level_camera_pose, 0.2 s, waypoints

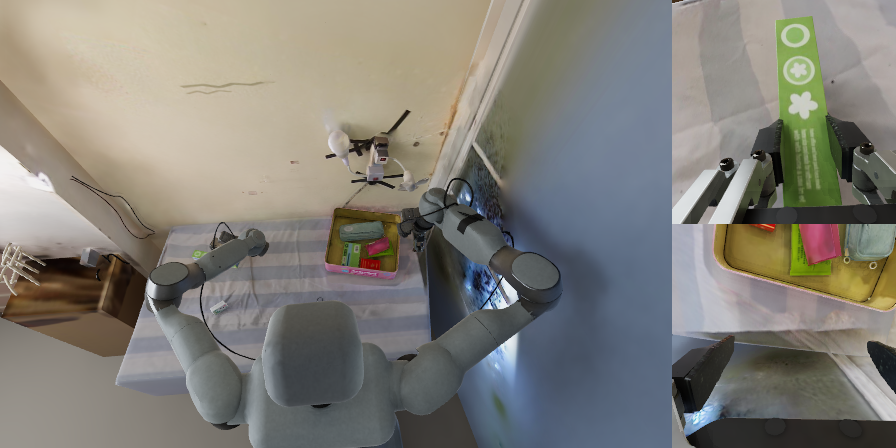R 267 1164 662, -2 98 21, -11 -21 97, 100. L -512 1311 655, -66 74 14, 22 1 98, 28. Camera 1357, -1 85 53, 100 1 0
R567791415498598521489479597100 L372828414434574514522501598028

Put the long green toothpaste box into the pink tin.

R567791416498598521489479597100 L372815415435574514522500598000
